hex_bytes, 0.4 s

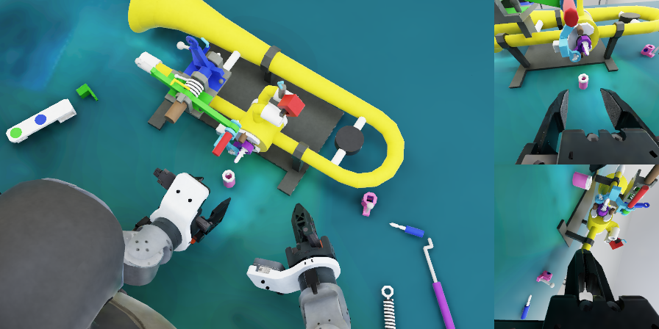R 76 879 266, -15 31 94, -34 -91 24, 0. L -50 903 305, 52 49 70, 80 1 -61, 48. Camera 949, 0 93 36, 100 0 0

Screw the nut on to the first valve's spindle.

800800800800800800FFF80B8118D582A8217BA9AC
